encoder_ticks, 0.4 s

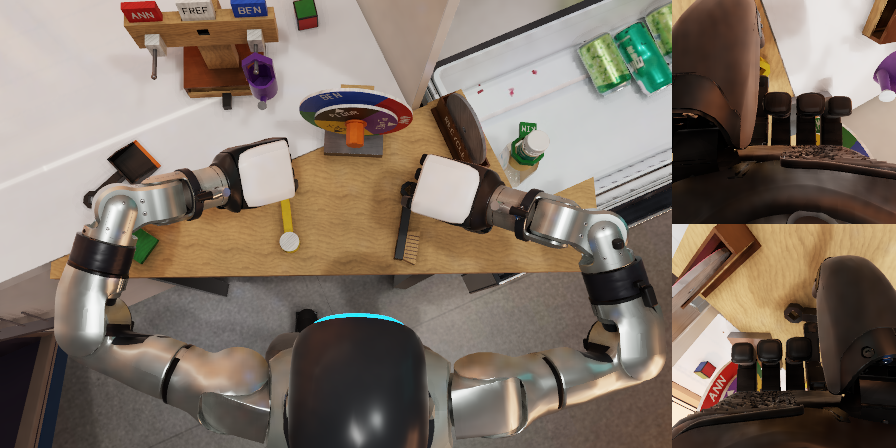R joints -28 -76 8 -10 -21 -55 31, 250 -126 55, -21 17 -96, 33 94 10, 30, tips -64 78 186, -70 126 191, -56 85 122, -74 95 116, -93 101 109. L joints -52 81 -33 2 37 -63 -15, 294 140 45, 14 -1 -99, -14 99 -3, 30, tips -25 -71 195, -26 -122 201, -29 -83 134, -49 -87 131, -70 -93 128. Camera 81 27 878, 18 0 -98, -1 -100 0
1735,1183,2136,1935,1811,1425,2403,30,-64,78,186,-70,126,191,-56,85,122,-74,95,116,-93,101,109,1452,2972,1677,2065,2472,1326,1881,30,-25,-71,195,-26,-122,201,-29,-83,134,-49,-87,131,-70,-93,128

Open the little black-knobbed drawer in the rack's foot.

2045,1200,1821,1973,1763,1375,2276,36,-64,78,185,-69,125,191,-56,85,122,-74,95,116,-93,101,109,1613,2971,1814,2101,2886,1402,2268,30,-25,-72,195,-26,-121,201,-29,-83,134,-49,-87,131,-70,-93,128
